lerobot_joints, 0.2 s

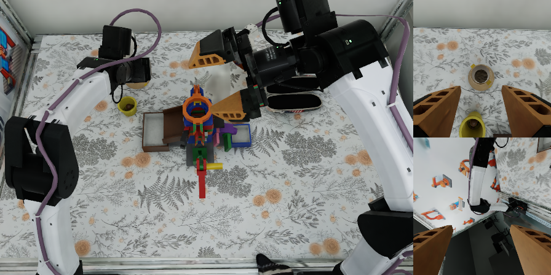R joints 24 106 122 -67 -66 62, 302 -2 394, -14 94 -31, -32 -34 -88, 92. L joints -13 127 102 -27 -9 -10, 567 212 89, 62 3 -78, 4 -100 -1, 63. Camera 5 -2 845, 42 0 -91, -1 -100 -1
{"right_j1.pos": 24.5, "right_j2.pos": 105.5, "right_j3.pos": 121.9, "right_j4.pos": -67.3, "right_j5.pos": -66.0, "right_j6.pos": 62.3, "right_grip.pos": 99, "left_j1.pos": -12.7, "left_j2.pos": 127.2, "left_j3.pos": 101.8, "left_j4.pos": -26.8, "left_j5.pos": -9.3, "left_j6.pos": -9.9, "left_grip.pos": 68}

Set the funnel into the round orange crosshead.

{"right_j1.pos": 24.5, "right_j2.pos": 105.5, "right_j3.pos": 121.9, "right_j4.pos": -67.3, "right_j5.pos": -66.0, "right_j6.pos": 62.3, "right_grip.pos": 100, "left_j1.pos": -12.2, "left_j2.pos": 129.5, "left_j3.pos": 103.4, "left_j4.pos": -25.5, "left_j5.pos": -8.3, "left_j6.pos": -8.9, "left_grip.pos": 68}
